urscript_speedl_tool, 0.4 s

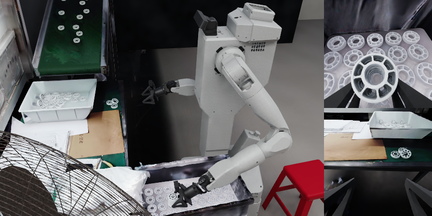R -124 1168 1830, -93 36 -10, -11 0 99, 89. L 58 1341 1089, -79 61 -8, -10 0 100, 46. Camera 1279, 0 56 83, 100 0 0

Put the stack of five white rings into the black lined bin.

speedl(in_tool([0.000, 0.000, 0.000, 0.00, 0.00, 0.00]), a=5) # right
rq_move(2) # right
speedl(in_tool([-0.008, 0.003, 0.011, 0.00, 0.00, 0.00]), a=5) # left
rq_move(155) # left
